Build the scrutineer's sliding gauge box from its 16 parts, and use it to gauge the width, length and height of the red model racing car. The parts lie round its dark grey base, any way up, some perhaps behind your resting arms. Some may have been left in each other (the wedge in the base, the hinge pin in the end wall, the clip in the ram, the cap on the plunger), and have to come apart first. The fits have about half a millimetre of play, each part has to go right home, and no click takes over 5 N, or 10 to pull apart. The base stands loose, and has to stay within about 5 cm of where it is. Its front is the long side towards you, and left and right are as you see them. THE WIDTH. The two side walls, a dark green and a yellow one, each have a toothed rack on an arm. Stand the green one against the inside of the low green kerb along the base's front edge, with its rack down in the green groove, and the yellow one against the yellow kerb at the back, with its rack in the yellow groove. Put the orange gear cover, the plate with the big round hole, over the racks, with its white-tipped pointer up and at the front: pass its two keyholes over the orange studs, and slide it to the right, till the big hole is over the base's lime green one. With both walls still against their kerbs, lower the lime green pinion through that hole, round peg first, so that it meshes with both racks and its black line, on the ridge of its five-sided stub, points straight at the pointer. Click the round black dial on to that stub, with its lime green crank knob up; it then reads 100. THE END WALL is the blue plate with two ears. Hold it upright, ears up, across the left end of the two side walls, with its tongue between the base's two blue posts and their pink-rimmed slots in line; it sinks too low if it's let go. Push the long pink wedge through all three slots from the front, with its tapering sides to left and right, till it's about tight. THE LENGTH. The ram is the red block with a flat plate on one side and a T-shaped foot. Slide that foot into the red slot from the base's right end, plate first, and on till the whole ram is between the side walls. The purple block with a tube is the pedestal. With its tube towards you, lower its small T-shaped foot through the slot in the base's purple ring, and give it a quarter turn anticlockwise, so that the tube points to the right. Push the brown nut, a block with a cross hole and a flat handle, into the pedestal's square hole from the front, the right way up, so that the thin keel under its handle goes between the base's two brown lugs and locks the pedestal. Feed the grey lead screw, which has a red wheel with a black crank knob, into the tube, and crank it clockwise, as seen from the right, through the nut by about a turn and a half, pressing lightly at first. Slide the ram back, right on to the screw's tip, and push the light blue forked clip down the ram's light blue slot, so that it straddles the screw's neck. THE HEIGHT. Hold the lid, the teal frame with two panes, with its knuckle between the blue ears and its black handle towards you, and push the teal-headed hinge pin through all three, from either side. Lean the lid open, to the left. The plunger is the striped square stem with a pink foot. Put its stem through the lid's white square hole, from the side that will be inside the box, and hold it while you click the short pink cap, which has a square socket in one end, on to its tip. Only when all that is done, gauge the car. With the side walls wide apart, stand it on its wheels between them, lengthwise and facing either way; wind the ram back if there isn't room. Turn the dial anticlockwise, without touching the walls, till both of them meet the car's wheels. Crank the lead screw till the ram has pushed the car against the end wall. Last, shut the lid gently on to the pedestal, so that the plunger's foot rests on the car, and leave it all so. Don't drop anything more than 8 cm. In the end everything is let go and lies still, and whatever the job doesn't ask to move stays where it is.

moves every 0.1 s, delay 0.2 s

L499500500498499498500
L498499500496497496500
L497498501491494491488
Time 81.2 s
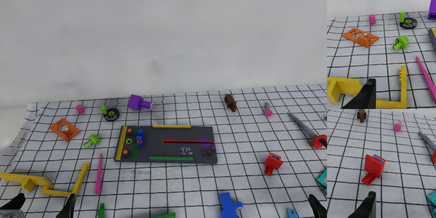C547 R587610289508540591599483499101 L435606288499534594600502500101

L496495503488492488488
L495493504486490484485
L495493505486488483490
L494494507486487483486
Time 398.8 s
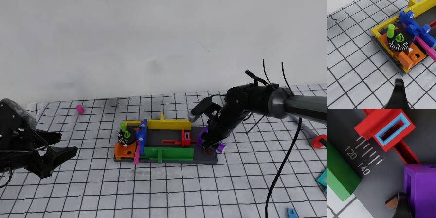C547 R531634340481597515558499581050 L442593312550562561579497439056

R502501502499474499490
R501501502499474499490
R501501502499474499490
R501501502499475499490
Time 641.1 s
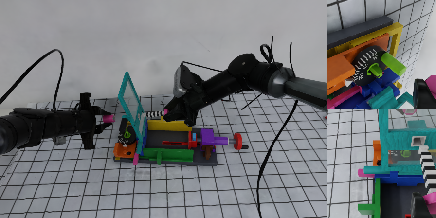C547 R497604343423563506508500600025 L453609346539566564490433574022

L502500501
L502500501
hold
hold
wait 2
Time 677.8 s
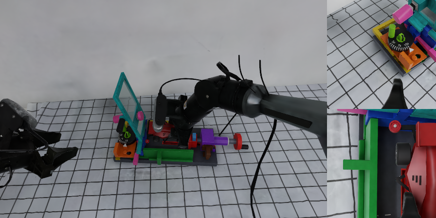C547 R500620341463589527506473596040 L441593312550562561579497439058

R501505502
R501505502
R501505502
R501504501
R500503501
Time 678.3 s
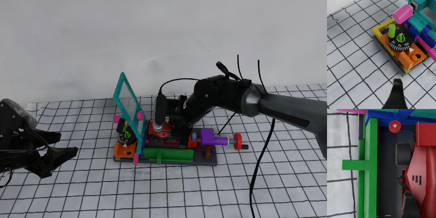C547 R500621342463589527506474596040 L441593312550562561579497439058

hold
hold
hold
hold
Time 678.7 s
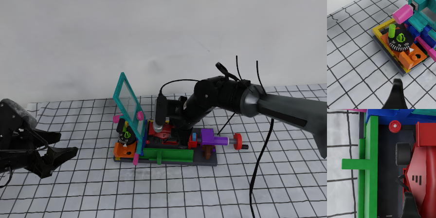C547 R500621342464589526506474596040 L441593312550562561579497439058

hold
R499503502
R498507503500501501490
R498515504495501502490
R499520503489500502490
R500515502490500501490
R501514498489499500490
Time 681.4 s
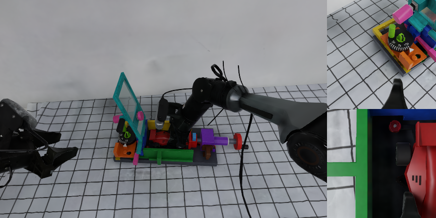C547 R500634344460591505508498600040 L441593312550562561579497439058

R501503498
R500502498
R500502499
R501502499
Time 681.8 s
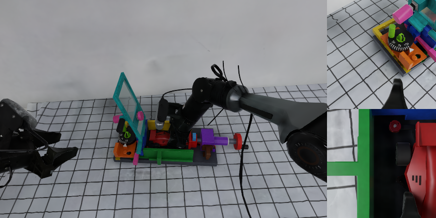C547 R500634343460592505508498600040 L441593312550562561579497439058

R500502499
R500502499
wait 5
R501502498500499499490
R501502496499499498490
R501504496
R502505496
R501505497
R501505497
R501504497
R501504497
R501505497
R501504497
R501504497
R501504498
R501504498
R501503498
R501504498
R501504498
R501503498
R501503498
R501504498
R501504498
R501504498
R501503498
R501503498
R501502499 L496504500498498501500
R500500500500500500490 L492509500496497503500
R500500500500500500514 L481519500491492506500
R500501499500500500509 L471527500487488509500
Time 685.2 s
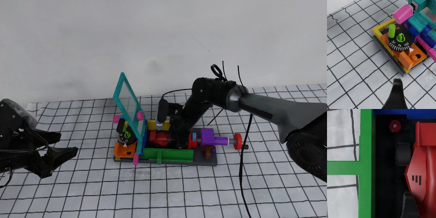C547 R500634343460592504507499600040 L441593312549562561579497439058

R502498500500500500507 L465530500486486512500
R502488504 L461530501487485514500
R502484506502501501500 L470519502491489511500
R501476504506501501500 L468516503493489511495
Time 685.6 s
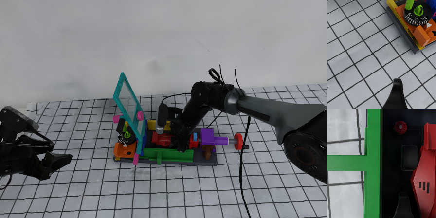C547 R500637341462593502507501600049 L431604311533577555588497452058

R501468502510501501500 L464516503493488513495
R500468504511502502500 L470512504495490512500
R499463505515502503500 L465509507497489514500
R499458505518502504500 L461508509497489516500
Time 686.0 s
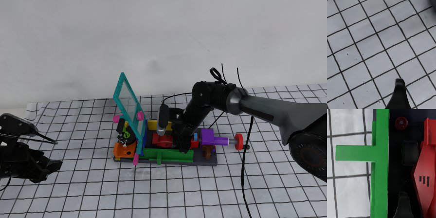C547 R503634339465594505506497600048 L423610311518584550593502463055

R498461505517502504500 L466505509499491514500
R509461509516502504500 L463503512501490515500
R520461513515502503500 L459501515502490517500
R520464515513502503500 L465499514503491515500
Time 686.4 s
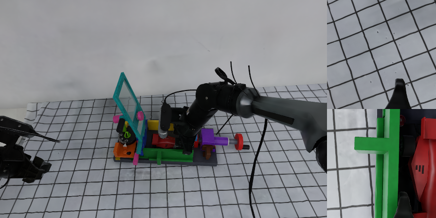C547 R504629338466593515505486599048 L414614312503588548595512471055

R526466517512502503495 L468494518505493514494
R533467519512502503495 L471491521507495514494
R539467520512502503500 L469489525509495515500
R528469519511502504500 L477489520508496512500
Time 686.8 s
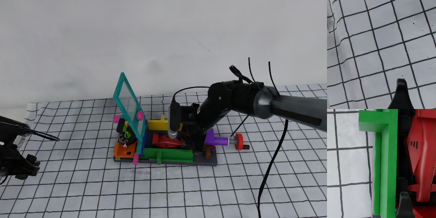C547 R513625338468592520505480598044 L404615316487586548595526480050

R527470516511502504500 L481487524510498511500
R530470514511503504500 L484484530512500511500
R538469513512503503500 L484482535514501513500
R528470514511503504500 L488483529512501510500
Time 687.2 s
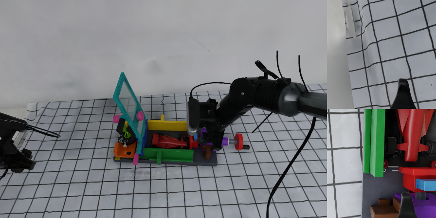C547 R525622339469592524504476597044 L398615321476581553592537486049

R529472512511503503500 L495482531513503508500
R532473509511503502500 L500481536514506507500
R540474507512503502500 L504479541517508507500
R541482507510503501500 L511479543518510505494
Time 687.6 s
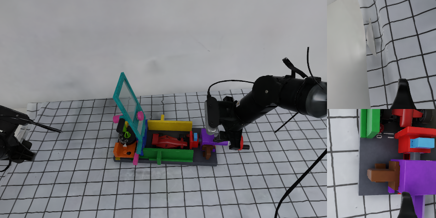C547 R536620338470591528505473596044 L395613329470573561588546489049

R540490506508503500500 L517479542518512502494
R535494506507503499500 L520481539516513501500
R531501505505503499500 L526483535514514498500
R529507505503503499500 L532485532513516496500
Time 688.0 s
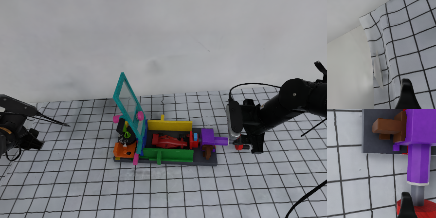C547 R549622335473592528504472596044 L398610340473562574586550489044

R528511504502504499500 L535487530512516495500
R524510505502503499500 L541489527511517493500
R519507506502503500500 L545490525510519492500
R513500510504503501500 L539491520509516493500
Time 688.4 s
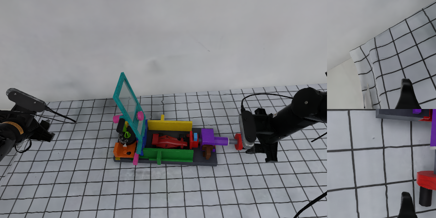C547 R558630331476594523504477597044 L408610348490555583586546480044

R508494512505503501500 L542493515507517491500
R504489514506503501500 L546495512505518490500
R503487515507503501500 L540495510504515491500
R502487515507503501500 L543496506503517490500
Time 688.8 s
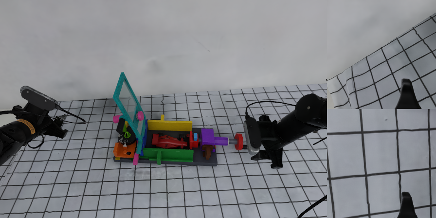C547 R560633330476595521504479598044 L420610352509551586587539469044

R503487515507503501500 L545498503502518489500
R502487515507503501500 L539497502501515491500
R502488513506503501500 L541499498499516490500
R501489510505502501500 L544500495498517489500
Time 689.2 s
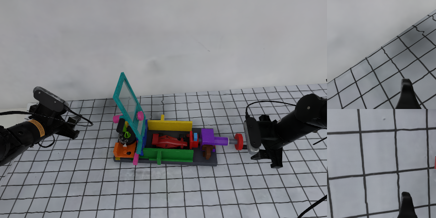C547 R561632331477595523505477597044 L429612352524550583585530457044

R500491507503501501500 L537499496499515490500
R500495504 L538500492497516490500
R500498501 L537501490496515490500
L534500490496514491500
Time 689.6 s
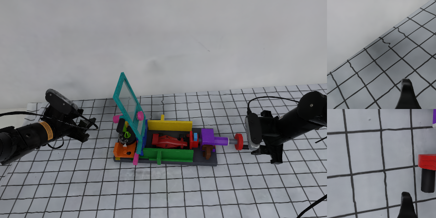C547 R561630334476593527507473596044 L439614350540549577581519445044

L531500489496513492500
L527499489496512493500
L524499490496511493500
L521498491497509494500
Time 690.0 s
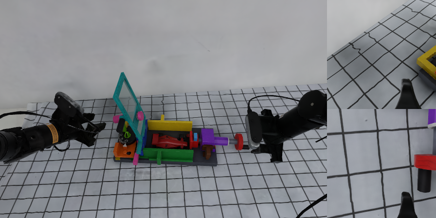C547 R561629334476593528507473596044 L447616346553550569576508435044

L519497492498508495500
L516496494499507496500
L515497494499507496500
L514497494499507497500
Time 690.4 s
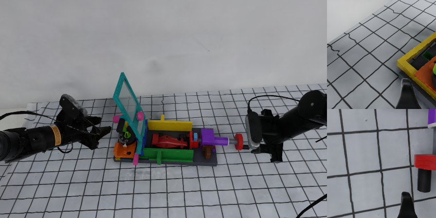C547 R561629334476593528507473596044 L451617344560550563572502431044

L514497494499507497500
L514496494499506497500
L511495496500505497500
L509495498500504498500
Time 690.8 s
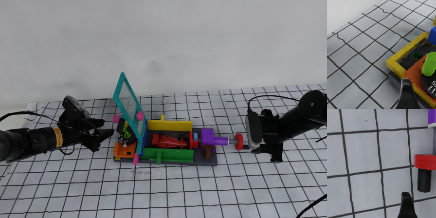C547 R561629334476593528507473596044 L453617342563550560570499428044

L507495499501504498500
L507495499501503499500
L507494499501503499500
L506494499502503499500
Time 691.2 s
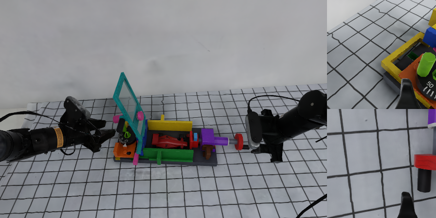C547 R561629334476593528507473596044 L454617342564550559569497428044

L505494499502503499500
L504496500
L502497500
hold
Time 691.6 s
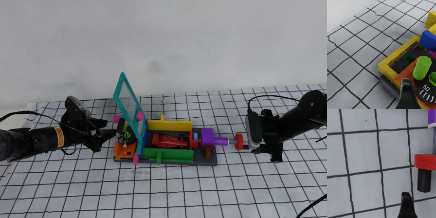C547 R561629334476593528507473596044 L455616342566549558567497426044

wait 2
L502501503
L505503505
L509506509
L510510511
L509511512
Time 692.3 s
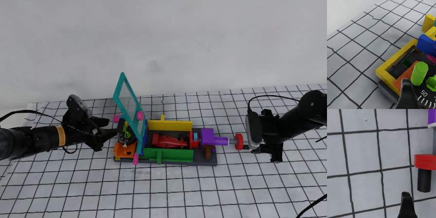C547 R561629334476593528507473596044 L457616342567548557565498424044

L506511511
L504510510
L503509509
L502508508
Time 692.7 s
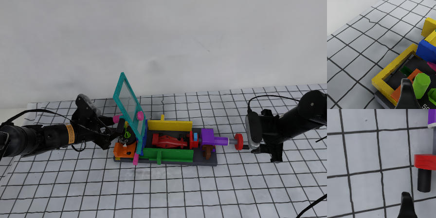C547 R561629334476593528507473596044 L461619345567548556565498424044

L502508508
L500507507
L499507506
L499507505
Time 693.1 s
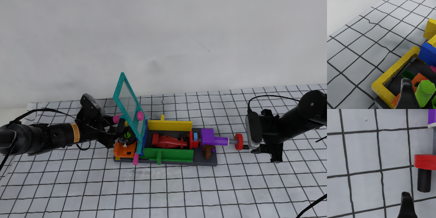C547 R561629334476593528507473596044 L463620347567548557565498424044

L499506504
L498506503
L497505503
L496505503
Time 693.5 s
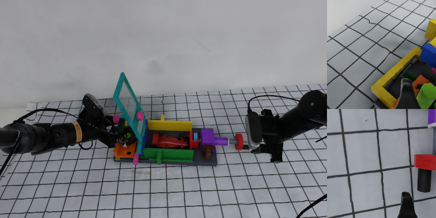C547 R561629334476593528507473596044 L464620347567548557565498424044

L496505503499498501460
L496505503499498501460
L497504502499498500471
L498503501499499500487
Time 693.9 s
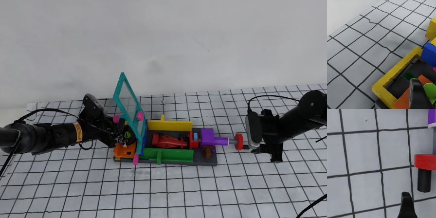C547 R561629334476593528507473596044 L463621348567548557566498425014

L498503500499499500487
L498503500499499500488
L498502500
L498502500
L499502500
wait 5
L498501499
L496501498
L494501495
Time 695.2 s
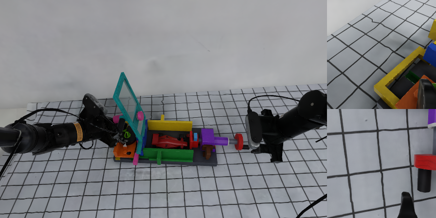C547 R561629334476593528507473596044 L463621348566548558567497426014

L493502493
L492502490
L492502488
L493501489
L495501488
L496501487
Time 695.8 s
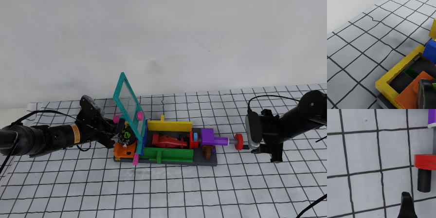C547 R561629334476593528507473596044 L461621347567547558567496426014

L497501488
L498501488
L499501488
L499501489
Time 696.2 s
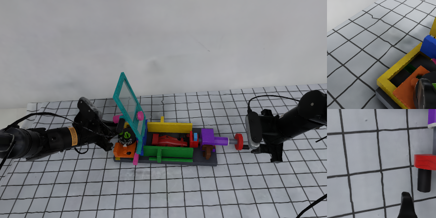C547 R561629334476593528507473596044 L461621345566547558567497426014

L500501490
L500501491
L500501491
L500501491
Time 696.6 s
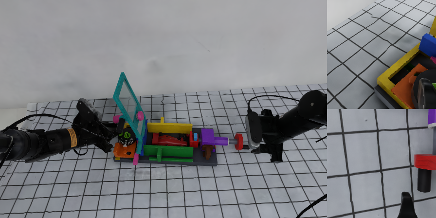C547 R561629334476593528507473596044 L461621344566547558567497426014

L500501491
L500501493
L501500496
L501500498
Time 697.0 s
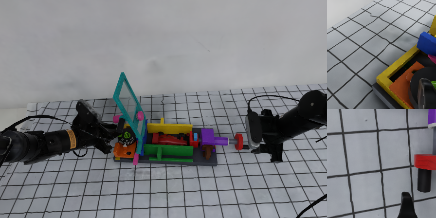C547 R561629334476593528507473596044 L460621343566547558568497426014

hold
hold
hold
L500500499
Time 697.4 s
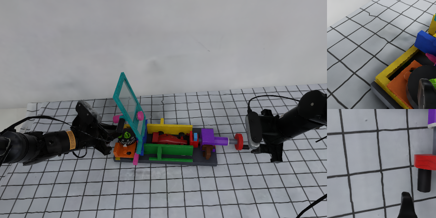C547 R561629334476593528507473596044 L460621342566548558567497426014

L501500499
L501500497
L502500496500501501490
L502500497
L502500497
L502500497
L502500498
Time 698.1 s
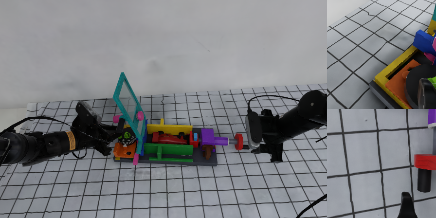C547 R561629334476593528507473596044 L461621342566548558567498426014

L502500498
L502500498
L502500498
L502500498
L501500499
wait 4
R498504502 L500500500
R497508503
R495514504 L499500500
R493518506 L499500500
R494519507 L499500501
R494517506501499501500
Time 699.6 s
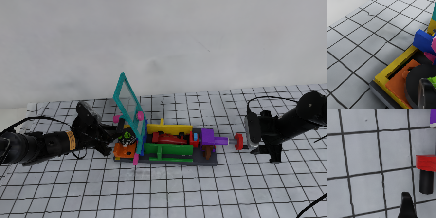C547 R560633335476593527508474596044 L461621342566548558567498426014

R495514505
R495512504
R496512504
R496512504
